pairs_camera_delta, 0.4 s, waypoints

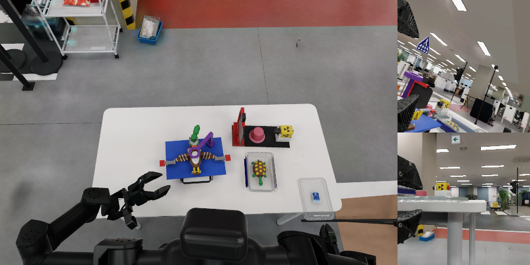R 574 427 1217, -10 -89 45, 0 46 89, 33. L -123 186 1084, 89 -45 4, 30 66 69, 85. Camera 1280, 1 -45 -89

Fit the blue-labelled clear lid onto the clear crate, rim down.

R: position x=-2 y=-24 z=+12 rotation rx=+0.3 ry=+0.0 rz=-0.1 grip=+1 | L: rotation rx=+0.0 ry=+0.1 rz=+0.0 grip=-1
